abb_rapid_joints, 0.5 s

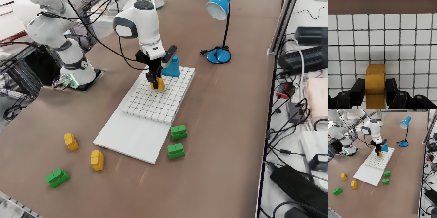R joints -2 8 2 -139 -2 147 3, 489 0 91, -1 -1 -100, -1 -100 1, 30. Camera 857 -626 722, -33 57 -75, 92 37 -12
MoveAbsJ [-2.3,7.6,2.2,-139.4,-1.8,147.0,2.5], vmax, fine, tool0;
g_MoveTo 30.2;

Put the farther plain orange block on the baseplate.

MoveAbsJ [-2.3,8.6,2.2,-138.7,-1.8,147.2,2.6], vmax, fine, tool0;
g_MoveTo 0.2;
